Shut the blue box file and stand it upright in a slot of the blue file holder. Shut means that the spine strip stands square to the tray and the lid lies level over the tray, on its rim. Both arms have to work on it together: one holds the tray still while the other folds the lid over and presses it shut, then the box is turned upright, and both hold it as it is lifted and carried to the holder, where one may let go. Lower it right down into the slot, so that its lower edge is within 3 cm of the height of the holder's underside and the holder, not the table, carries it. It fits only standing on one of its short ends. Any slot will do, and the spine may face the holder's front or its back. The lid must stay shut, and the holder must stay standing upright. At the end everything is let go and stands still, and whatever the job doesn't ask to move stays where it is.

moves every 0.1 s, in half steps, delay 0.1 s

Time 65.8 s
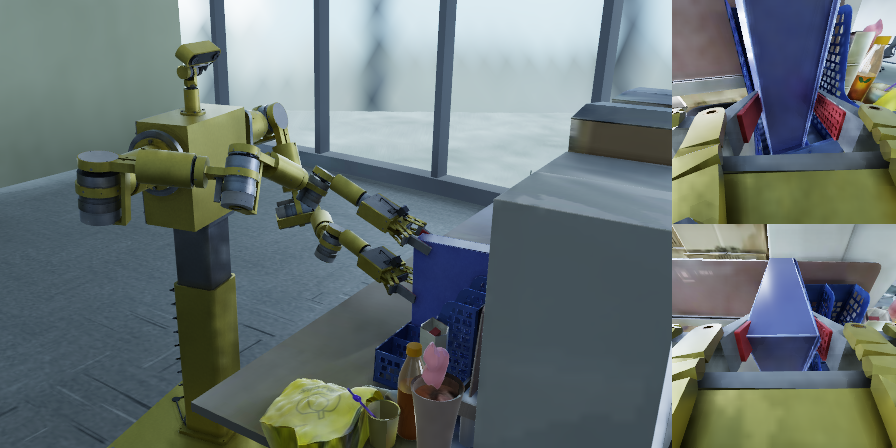C519 R563656649578540452448499415049e448595637 L558690651564523427425500434056e480679788 E500534

R500502500
hold
hold
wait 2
R500500500498500501535 L500500500498500501527
R500500500498500501535 L500502500498500501527
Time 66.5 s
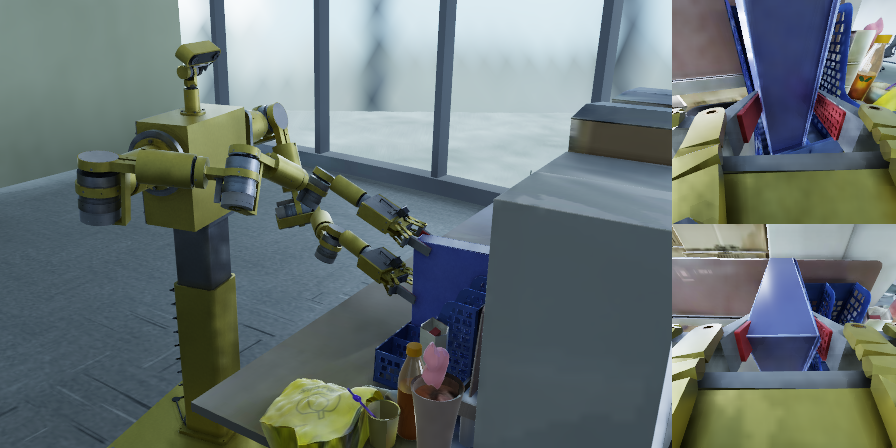C519 R564656649578540452448499414056e448596637 L559690651564523426425499434063e480679789 E500534

R500500500500500500526 L500502500500500500520
R500500500500500500508 L500500500500500500505
hold
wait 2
R490496506 L493498509
R481490512 L485494517
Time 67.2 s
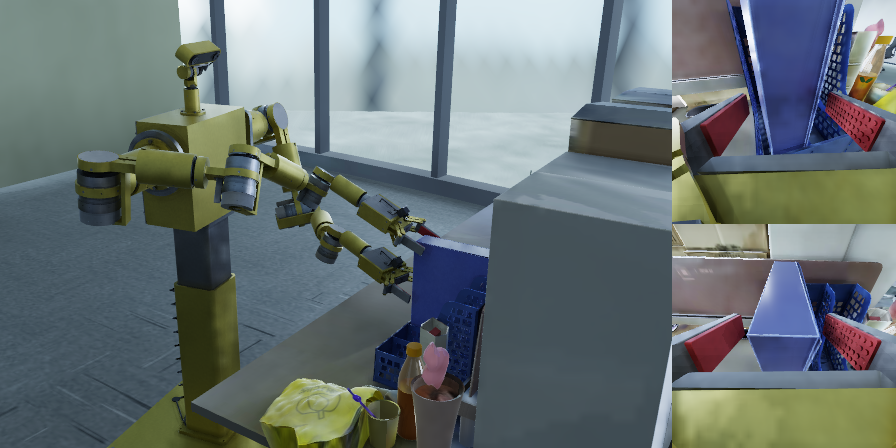C519 R563656650578540452448498414082e448595637 L558689652564522427425499434082e480680790 E500534

R479490513 L481492518
R481488512 L482496520
R482488514 L485494517
R483490511 L486494514
R487492510 L486496514
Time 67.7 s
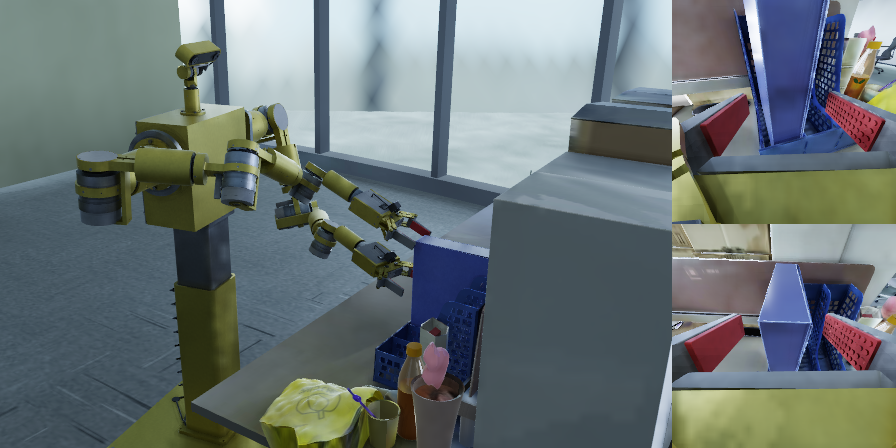C519 R557653654578540452449498414082e448593637 L554688656564522427425499434082e478682794 E500534

R488492509 L488496513
R488492507 L489496511e481512506
R493496505 L496500506e481510501
R495488504 L496492506
R493478505 L492480507
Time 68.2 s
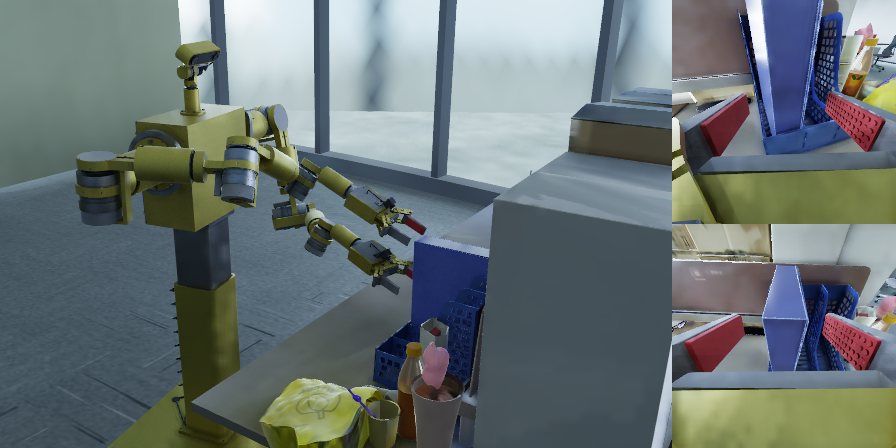C519 R555652655578540452449498414082e447591637 L552688660564523427425499434082e476684796 E500534

R491474506 L492476507
R491474506 L492476507
R491476506 L494478507e489506500
R494488502 L497488503e486506497
hold
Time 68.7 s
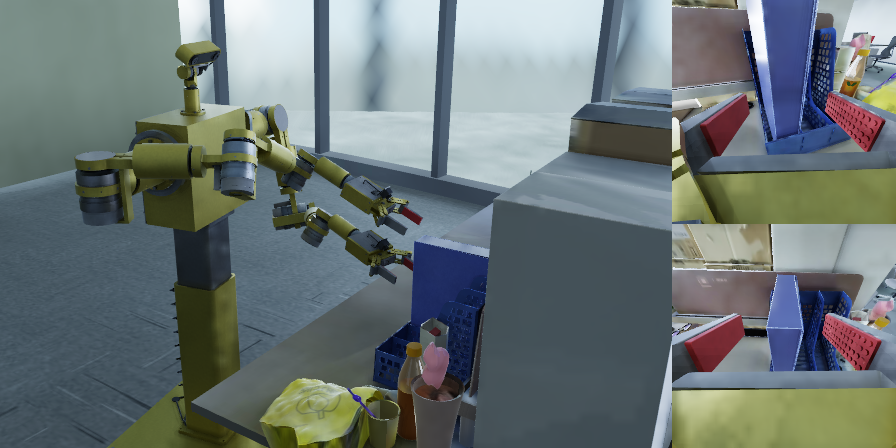C519 R553645657578540452449498414082e446587637 L550681661564523427425500434082e476685797 E500534

hold
hold
hold
hold
hold
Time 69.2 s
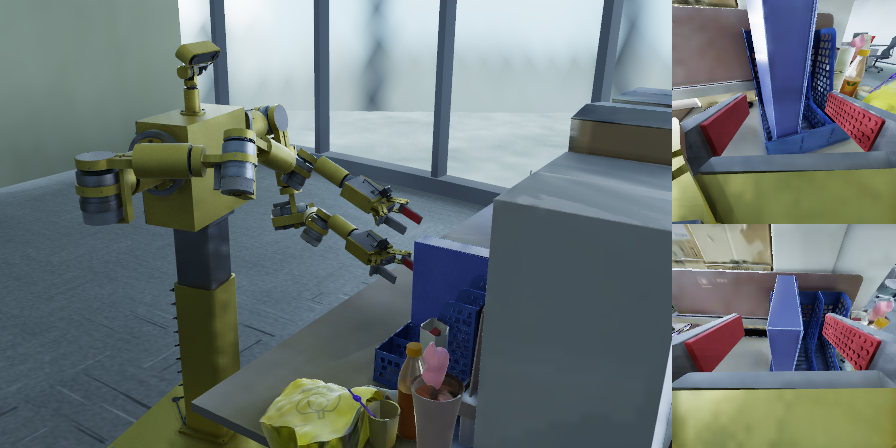C519 R553645657578540452449498414082e446587637 L550682661564523427425500434082e476685797 E500534

hold
hold
hold
hold
hold
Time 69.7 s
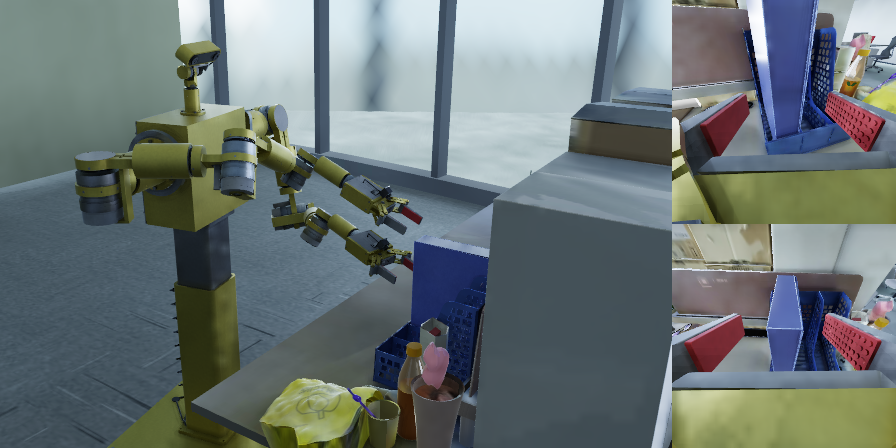C519 R553645657578540452449498414082e446587637 L550682661564523427425500434082e476685797 E500534

hold
hold
hold
hold
hold
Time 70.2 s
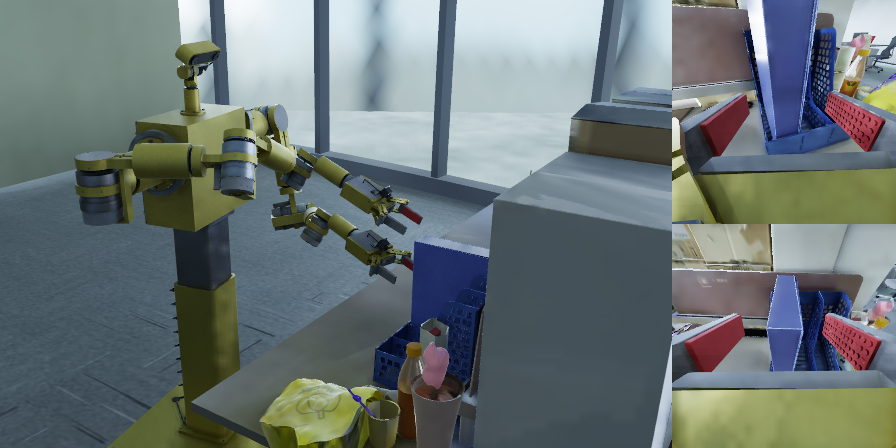C519 R553645657578540452449498414082e446587637 L550682661564523427425500434082e476685797 E500534

done
